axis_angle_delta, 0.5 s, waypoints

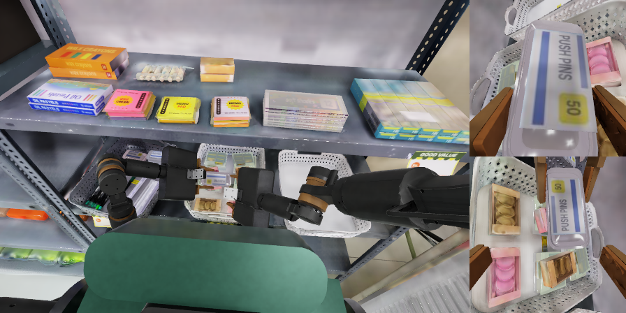R 363 -2 161, 59 51 -63, 75 -5 66, 71. L 414 72 141, 36 -76 -55, -88 -7 -47, 45. Camera -15 -17 697, 69 2 -72, 7 -100 4

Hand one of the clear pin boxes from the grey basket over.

right position: 0.0 0.0 0.0; rotation: 0.10 0.97 0.21 0.1; gripper: 7.2
left position: -2.3 -1.3 0.4; rotation: 0.14 -0.48 -0.86 9.9; gripper: 3.0
